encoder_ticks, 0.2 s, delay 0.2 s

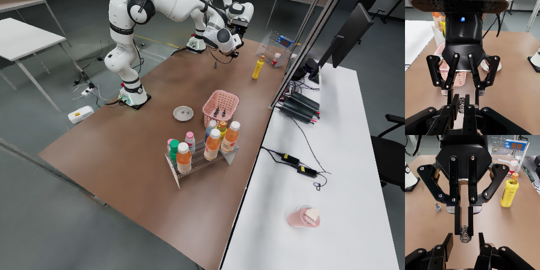R joints 10 20 25 -105 56 137 -99, 531 -22 314, -5 76 -64, 100 7 0, 44. L joints -27 17 -14 -106 -67 141 98, 531 -9 344, 4 -82 -57, -100 -7 2, 13. Camera 844 -1156 876, -22 55 -81, 88 46 7
2165,2276,2332,853,2682,3609,926,44,1746,2239,1891,846,1283,3652,3164,13

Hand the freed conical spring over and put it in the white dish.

2164,2275,2330,852,2684,3609,924,40,1746,2239,1891,846,1283,3652,3164,0
